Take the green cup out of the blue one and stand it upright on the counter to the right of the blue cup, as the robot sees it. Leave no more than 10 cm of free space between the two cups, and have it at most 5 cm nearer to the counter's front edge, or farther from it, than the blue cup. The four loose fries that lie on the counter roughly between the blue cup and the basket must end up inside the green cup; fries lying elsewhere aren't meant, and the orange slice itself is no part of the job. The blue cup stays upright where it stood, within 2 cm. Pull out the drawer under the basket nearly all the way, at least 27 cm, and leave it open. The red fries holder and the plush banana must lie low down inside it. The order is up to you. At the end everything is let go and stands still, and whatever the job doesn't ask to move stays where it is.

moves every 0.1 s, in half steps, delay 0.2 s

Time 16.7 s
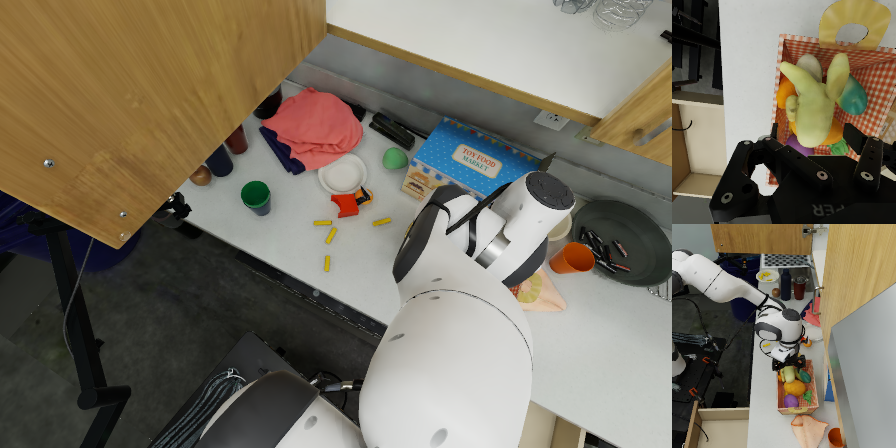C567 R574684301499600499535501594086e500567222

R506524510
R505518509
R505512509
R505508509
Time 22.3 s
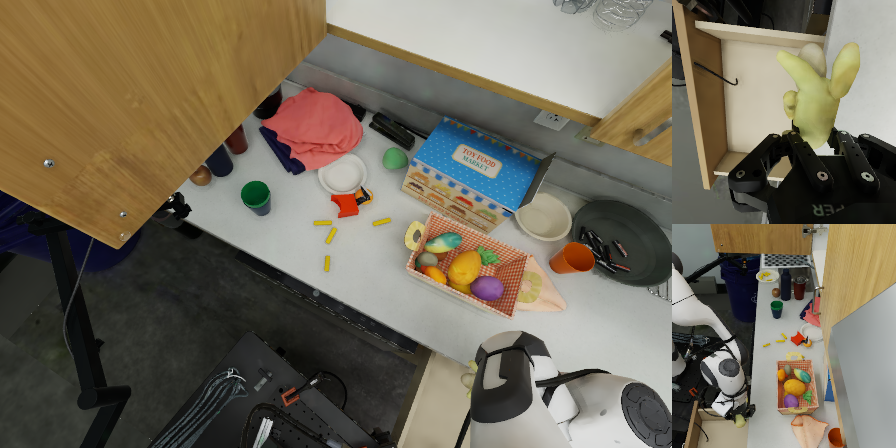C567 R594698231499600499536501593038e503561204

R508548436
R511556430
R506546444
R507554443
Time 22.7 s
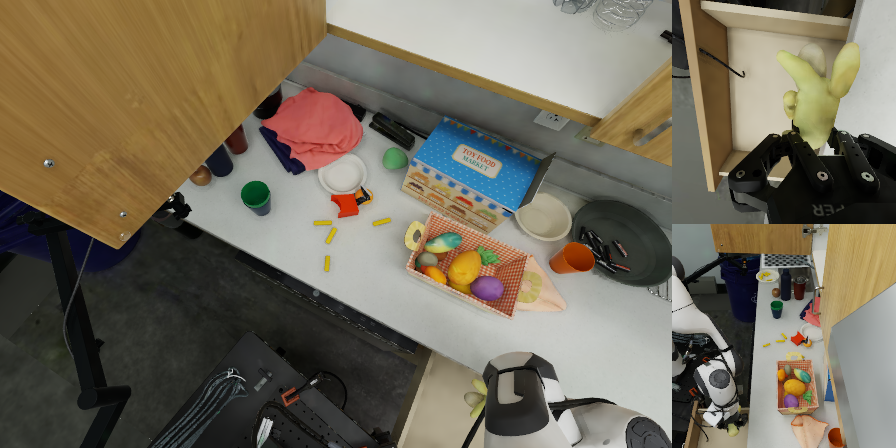C567 R596703222499600499536501593038e507562204

R509560449
R511568446
R510556460
R514564467
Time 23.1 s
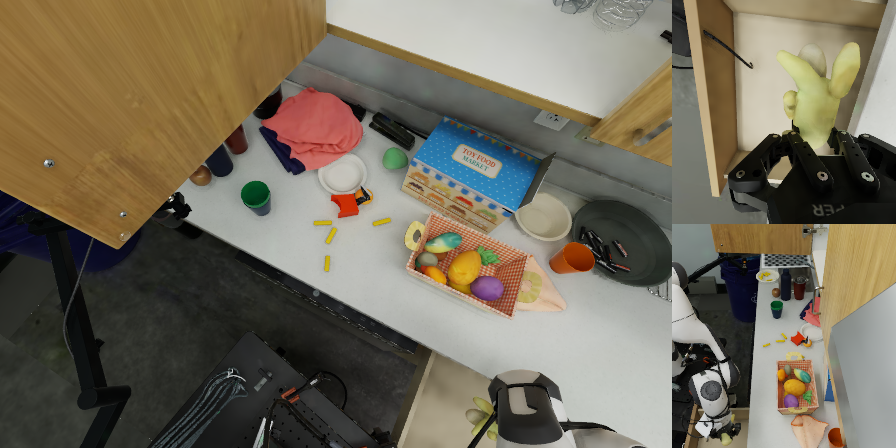C567 R599711212500600499536501593038e513566204

R516572475
R519584476
R515568482
R515576482
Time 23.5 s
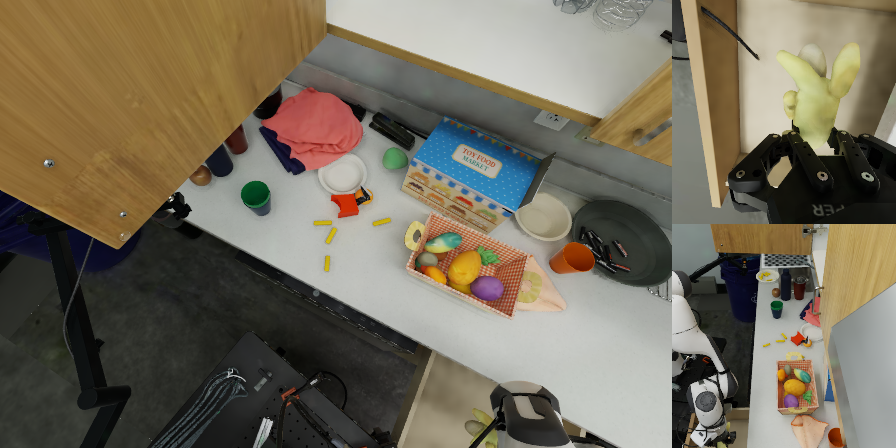C567 R600720206500600499536501593038e519571205

R516580484
R518588483
R514568488
R511572491
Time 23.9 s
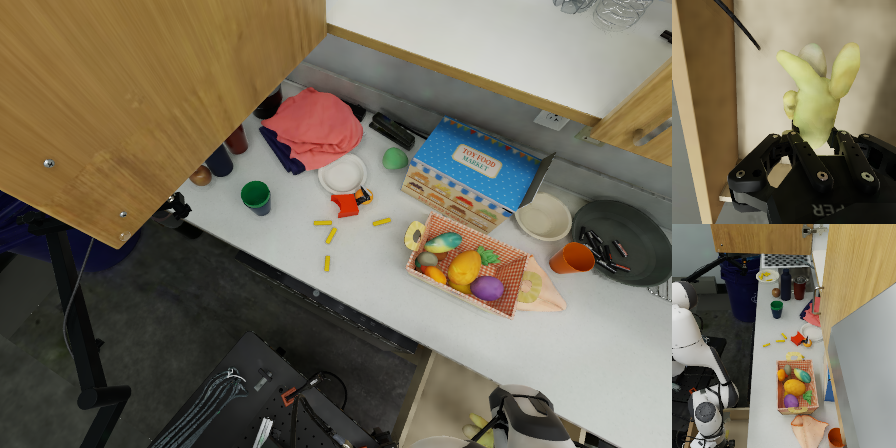C567 R602731202499600499536502593038e526578206

R509576500
R506568506
R502564508
R501542506
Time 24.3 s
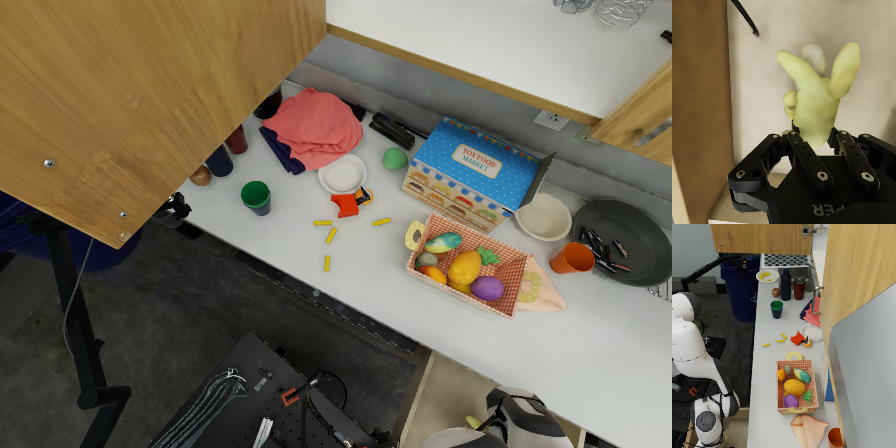C567 R604742200499600498536502593038e533586206

R501522506
R501506506
R501498506
R499496507506500499540
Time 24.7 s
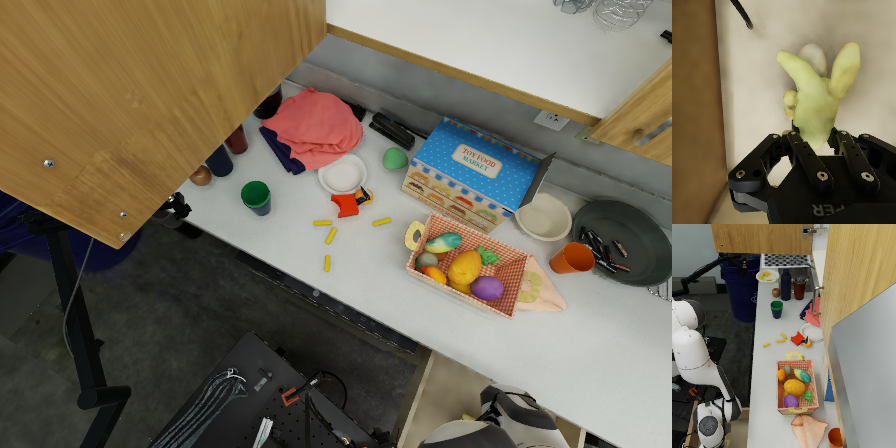C567 R604749200499600498536502593038e536591207

R497496506504500500540
R495496503503500501540
R497494502502500499529
R497492502500498500517
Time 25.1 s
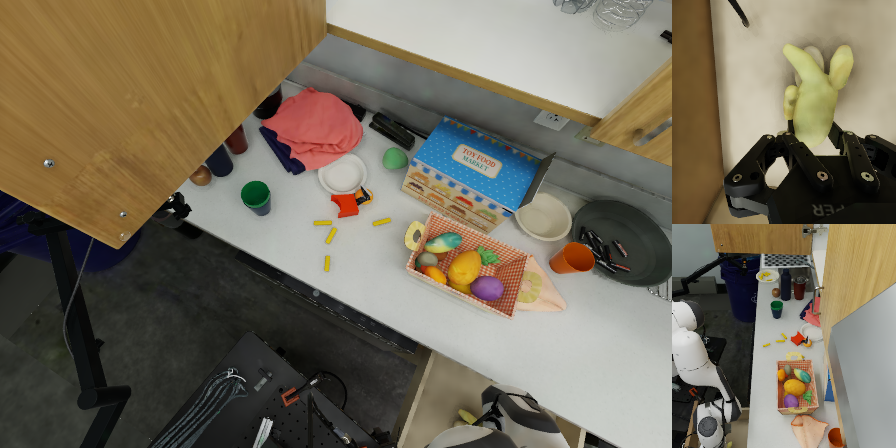C567 R605749200500600500536501593055e537592206

R495494503
R494494501
R493496499
R490498499
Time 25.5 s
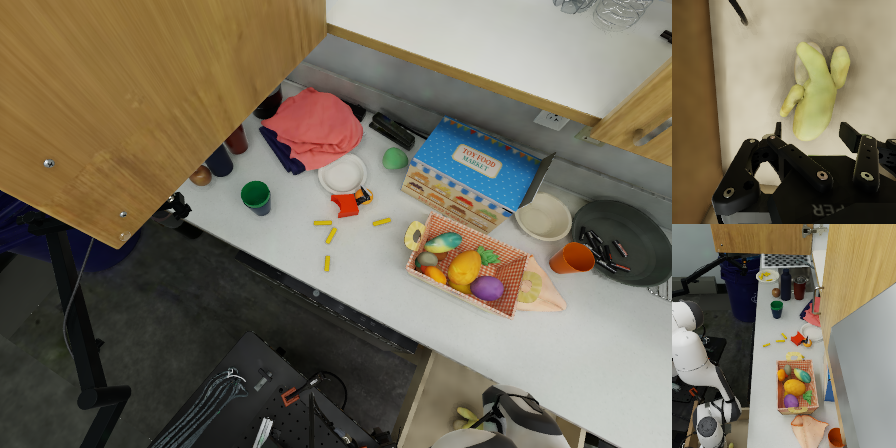C567 R605749201500600500535500593078e537591205

R490498499
R493500499
R496500500
hold
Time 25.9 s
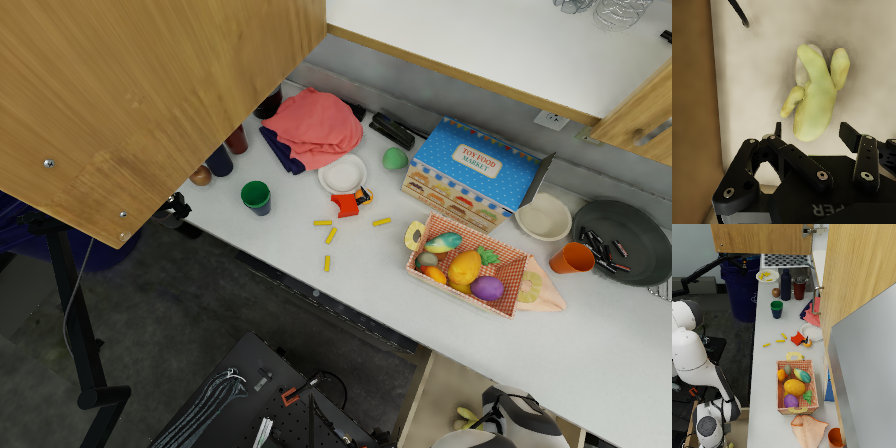C567 R604748200500600500535500594078e536591205

R500466500
R500434500
R487394510500496500500
R474364519500492500500
